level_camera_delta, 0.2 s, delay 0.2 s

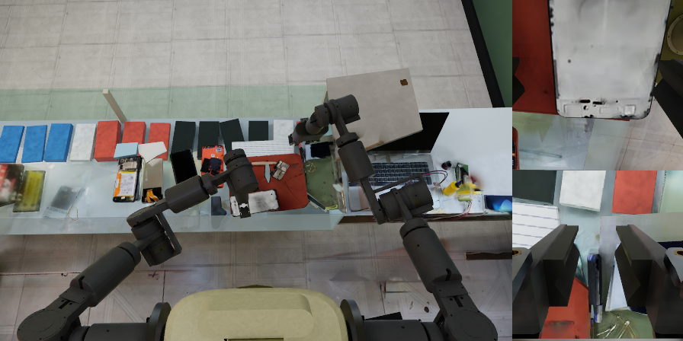R 155 1213 610, -4 96 27, 99 0 14, 25. L -47 1231 402, 3 100 0, 18 -1 -98, 78. Camera 1254, 0 92 38, 100 0 0

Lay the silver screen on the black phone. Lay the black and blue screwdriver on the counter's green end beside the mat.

R498499497501499500502 L499501498499500500500
